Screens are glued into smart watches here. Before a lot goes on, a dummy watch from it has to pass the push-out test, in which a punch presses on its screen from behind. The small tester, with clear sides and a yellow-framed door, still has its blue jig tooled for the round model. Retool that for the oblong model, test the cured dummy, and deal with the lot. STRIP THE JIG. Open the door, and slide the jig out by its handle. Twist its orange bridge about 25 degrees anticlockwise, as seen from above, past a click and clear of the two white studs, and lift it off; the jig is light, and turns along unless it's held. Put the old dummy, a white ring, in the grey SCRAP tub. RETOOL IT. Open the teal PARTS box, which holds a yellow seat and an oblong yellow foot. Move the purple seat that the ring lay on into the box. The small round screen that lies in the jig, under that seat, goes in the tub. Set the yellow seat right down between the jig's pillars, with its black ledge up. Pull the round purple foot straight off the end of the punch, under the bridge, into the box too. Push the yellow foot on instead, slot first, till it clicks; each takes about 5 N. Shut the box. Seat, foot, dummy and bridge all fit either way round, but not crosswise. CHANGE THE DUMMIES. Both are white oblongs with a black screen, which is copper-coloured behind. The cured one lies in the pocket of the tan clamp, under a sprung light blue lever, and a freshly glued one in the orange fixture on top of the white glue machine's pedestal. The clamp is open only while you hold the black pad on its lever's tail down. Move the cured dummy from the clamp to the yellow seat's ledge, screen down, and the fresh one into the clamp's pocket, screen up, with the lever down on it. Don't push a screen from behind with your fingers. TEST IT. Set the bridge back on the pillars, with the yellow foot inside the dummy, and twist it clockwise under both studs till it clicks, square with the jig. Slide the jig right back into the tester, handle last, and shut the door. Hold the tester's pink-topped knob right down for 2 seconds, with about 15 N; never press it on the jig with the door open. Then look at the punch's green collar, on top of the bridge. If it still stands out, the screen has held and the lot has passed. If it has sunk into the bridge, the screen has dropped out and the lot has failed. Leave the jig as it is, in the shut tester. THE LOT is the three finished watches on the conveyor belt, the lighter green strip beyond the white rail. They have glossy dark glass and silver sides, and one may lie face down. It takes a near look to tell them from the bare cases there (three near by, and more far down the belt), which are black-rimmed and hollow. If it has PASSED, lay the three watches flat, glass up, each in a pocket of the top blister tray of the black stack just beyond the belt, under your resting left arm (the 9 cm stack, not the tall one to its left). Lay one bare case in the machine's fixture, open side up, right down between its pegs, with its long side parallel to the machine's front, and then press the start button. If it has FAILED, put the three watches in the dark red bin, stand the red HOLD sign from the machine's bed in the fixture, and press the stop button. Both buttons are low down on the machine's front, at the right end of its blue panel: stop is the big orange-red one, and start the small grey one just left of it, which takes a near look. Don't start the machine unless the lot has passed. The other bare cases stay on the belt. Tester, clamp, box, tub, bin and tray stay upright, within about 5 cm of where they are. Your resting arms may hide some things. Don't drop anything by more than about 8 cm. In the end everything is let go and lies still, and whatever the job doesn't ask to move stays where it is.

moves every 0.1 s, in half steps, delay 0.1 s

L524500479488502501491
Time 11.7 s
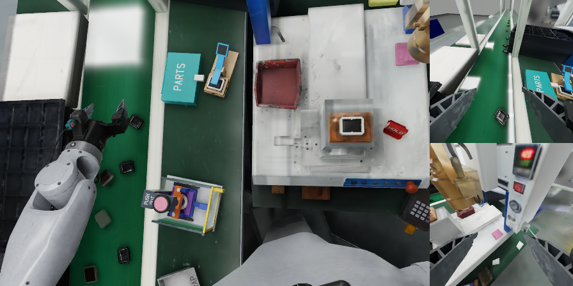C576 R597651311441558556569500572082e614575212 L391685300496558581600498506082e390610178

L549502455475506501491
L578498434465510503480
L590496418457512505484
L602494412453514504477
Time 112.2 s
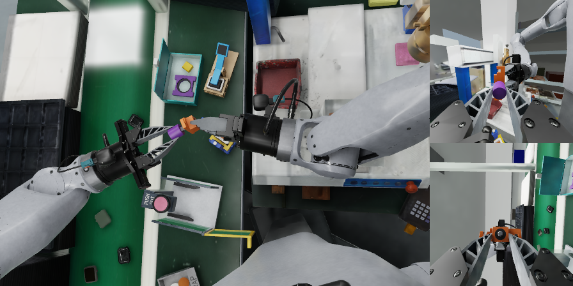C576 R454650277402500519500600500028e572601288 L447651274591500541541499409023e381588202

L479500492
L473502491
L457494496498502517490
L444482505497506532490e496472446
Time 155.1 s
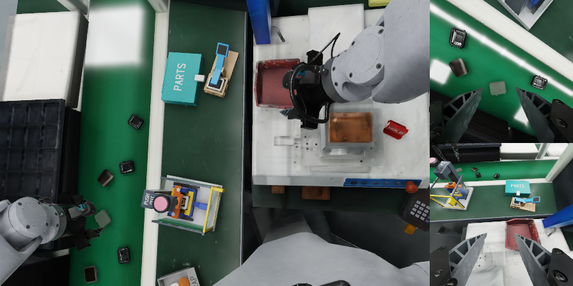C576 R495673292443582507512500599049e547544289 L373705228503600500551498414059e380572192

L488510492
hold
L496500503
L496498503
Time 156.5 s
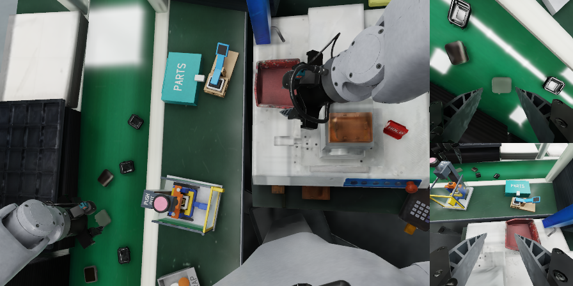C576 R495673292443582507512500599049e547544289 L369713227500600501559501419059e380576197

L504530493
L503516495
L501506498500500500460
L500502500500500500460
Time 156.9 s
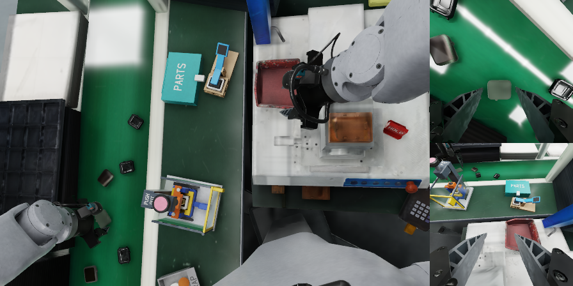C576 R495673292443582507512500599049e547544289 L370718226500600500558500419052e380580202

L500500500500500500460
L500500500500500500460
L500500500500500500460
L500500500500500500460
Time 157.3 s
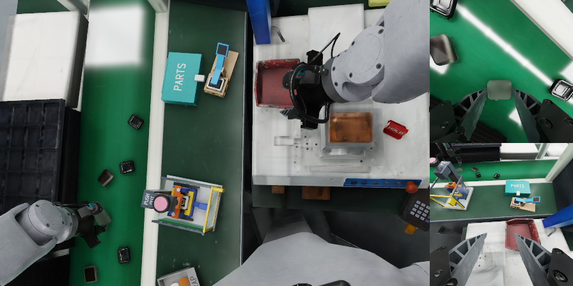C576 R495673292443582507512500599049e549543288 L370718226500600500558500419042e380579201

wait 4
R504472482503506513500 L506480510
R507446463505512525500 L513460520500498500490
R536428446504516529500 L541454561504494497490
R559418440504516533500 L563456594506490496490
R595440454503512521500 L582460608507494495490
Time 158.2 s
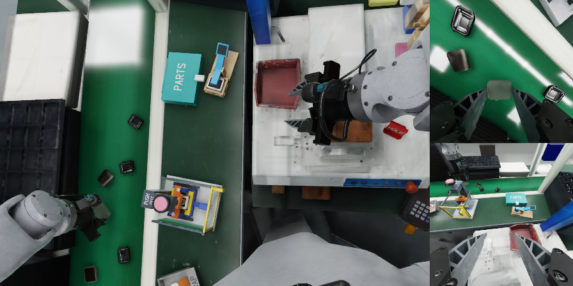C576 R499661284430570514518499598049e556540285 L374711234500600500562500421042e380576201

R621468469500508509500e595478449 L591466604506494496490
R631484485e593480444 L597472596506494496490
R629486493502504501500 L605476590504496496490
R628508495501504498500 L606480584504494496490
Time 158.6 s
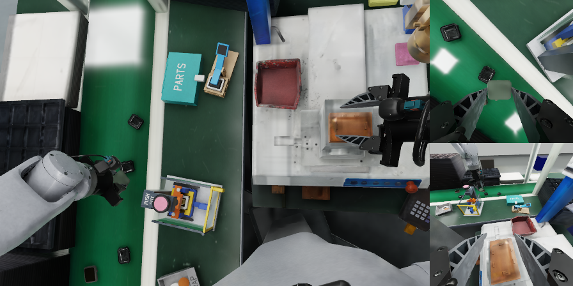C576 R526653275424564516521500598049e575537276 L394704257502600505568502427042e382575212

R627526496500508496500e575520462 L610482584504494496490
R597570502498516495490e604558462 L610484580504494497490
R568604516500524496490 L612484581504496496490
R554618513499524497488 L616486576504496496490
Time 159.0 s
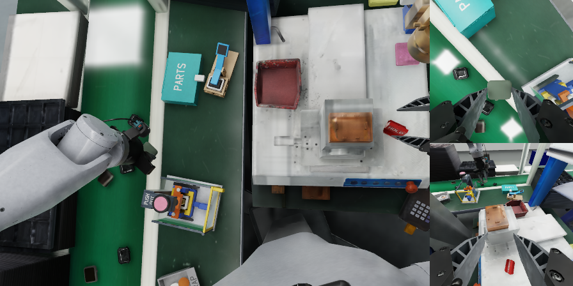C576 R547666276429567522530499596041e590546269 L416700274504600509573503431042e386578225

R555620510497524496492 L614486577504494497490
R556620508497524496494e580614444 L616488576504494496490
R557622506497524496500e573614425 L614490575504494496490
R547600510498522499500 L614492571504494497490e565514580
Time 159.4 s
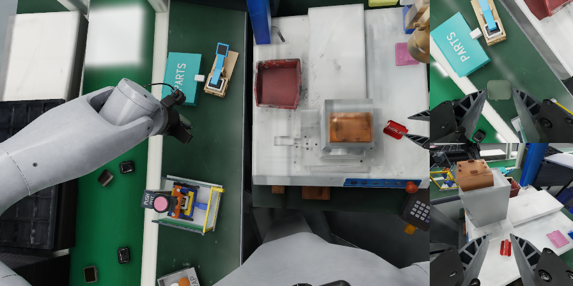C576 R559691279436570531543499590032e605566261 L438697290505599512577504437042e395582239

R537580507498520499500 L618492573504494497490e574510580
R520544505500512500500 L619492571505496498490
R504514502 L619494566506494496490
L625500558504492496490
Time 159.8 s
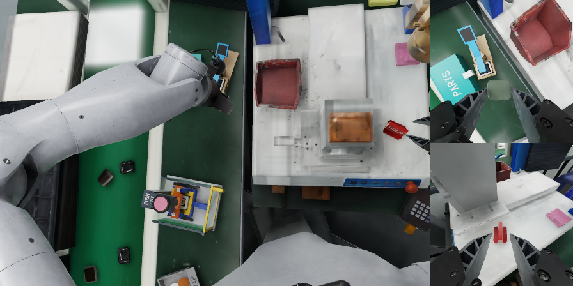C576 R563701280439571536551500586032e611578252 L462696305506598516581505442042e411586253

L627504555504492497490e602518556
L626516543504494497490e608520547
L620524538505496498490
L585550518
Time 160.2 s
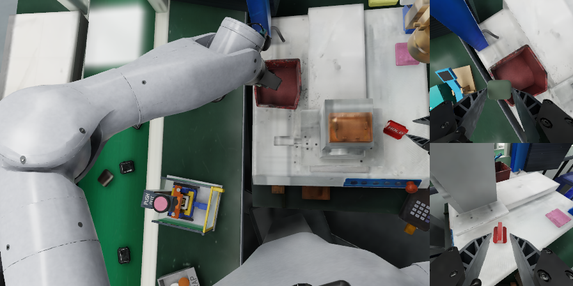C576 R563701280439570537551500586032e611579252 L486698315507598520585505447042e429592262

L555570507501498498490
L518570500
L507558495
L501530498
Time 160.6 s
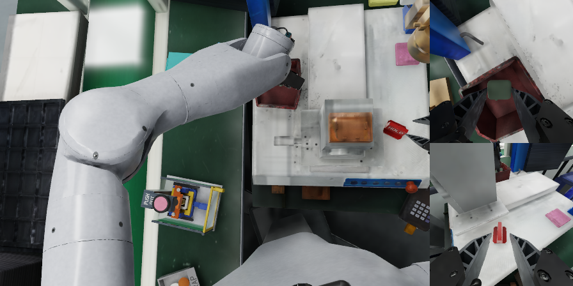C576 R563701280439570537551500586032e611579252 L493711316507598520585504448042e440600262

L502510496
hold
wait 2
L503500499500500500514
L501500498500500500507
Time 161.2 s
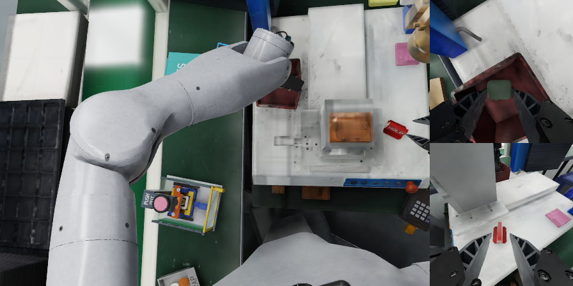C576 R563701280439570537551500586032e611579252 L493712316507598520585505448043e440602262

L501480498
L501458498
L491432500500504500500
L482418496500506500500
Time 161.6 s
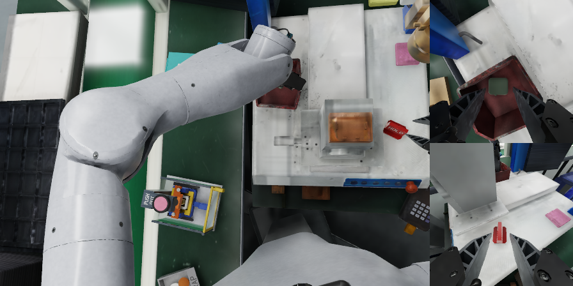C576 R563701280439570537551500586032e611579252 L493706315507598520585504448049e437598262

L436438477501524503500
L394466453499542506500
L364490441496544509500e415422478
L369496441496544507500e430426474
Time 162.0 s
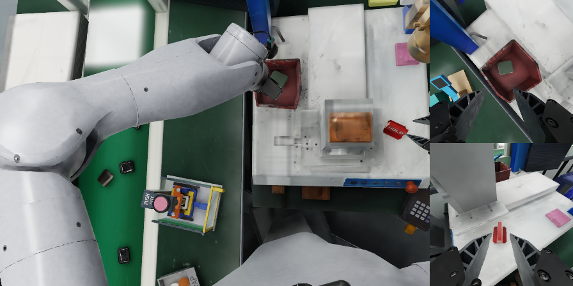C576 R563701280439570537551500586032e611579252 L477696307511598517568505427049e422585260

L365502444497544510505
L369508441497542510505
L371510440498542508505
L372512438496542507500
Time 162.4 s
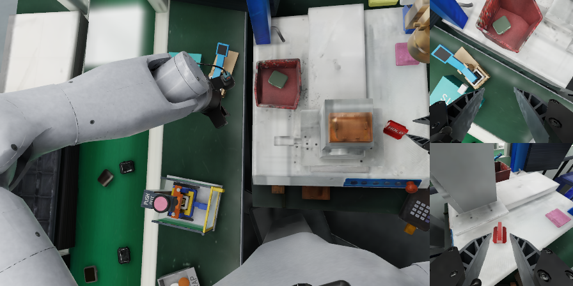C576 R563701280439570537551500586032e611579252 L451698295510599513538508408054e410573254

L369514439496542509500
L371514440496542509500
L372514438496542507500
L372516438496542507500
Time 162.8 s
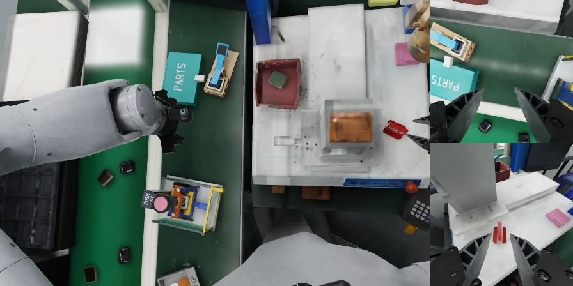C576 R563701280439570537551500586032e611579252 L426701283509599508504507400055e404567248

L373516436496540509505
L371516440497540510505
L372514443498542508500
L371514440498542508500
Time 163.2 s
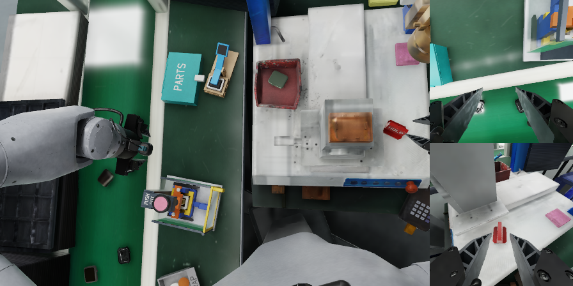C576 R563701280439570537551500586032e611579252 L404704272506600503474505403059e400566244

L371514440498542508500
L372514438496542507500
L392512448496532507500
L412510456496524507500
